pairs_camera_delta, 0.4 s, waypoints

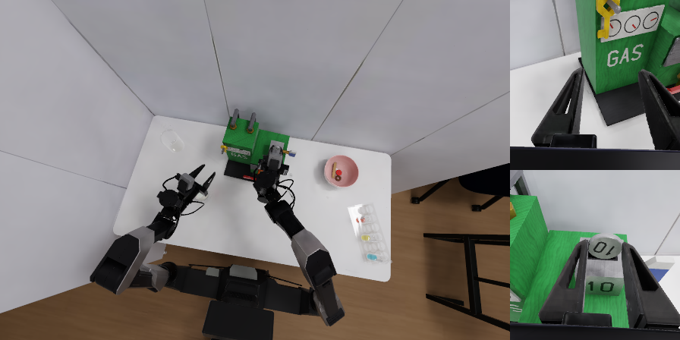R 78 -70 764, 22 -86 47, 97 22 -6, 27. L -179 3 793, 56 -74 38, 82 54 -16, 49. Camera 952, 0 -27 -96

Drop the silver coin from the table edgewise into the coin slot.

R: position x=+4 y=-11 z=+9 rotation rx=-0.1 ry=+0.2 rz=+0.5 grip=-12 | L: position x=+0 y=+0 z=+0 rotation rx=+0.1 ry=+0.1 rz=+0.1 grip=+1
